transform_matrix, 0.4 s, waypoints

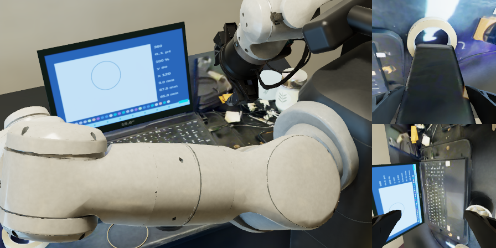R 295 -21 324, 54 -16 -82, -74 38 -56, 81. L 493 330 137, 51 -2 -86, 26 96 14, 74. Camera -260 623 922, 55 -54 -64, -70 -71 0
right matrix: -0.403 -0.738 0.542 0.295 -0.911 0.378 -0.164 -0.021 -0.084 -0.560 -0.824 0.324; gripper: 0.081
left matrix: -0.817 0.260 0.514 0.493 0.292 0.956 -0.018 0.330 -0.496 0.136 -0.858 0.137; gripper: 0.074

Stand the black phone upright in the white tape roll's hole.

right matrix: -0.403 -0.738 0.541 0.295 -0.911 0.379 -0.163 -0.021 -0.084 -0.559 -0.825 0.323; gripper: 0.082
left matrix: -0.820 0.260 0.510 0.491 0.281 0.959 -0.037 0.327 -0.499 0.113 -0.859 0.131; gripper: 0.033
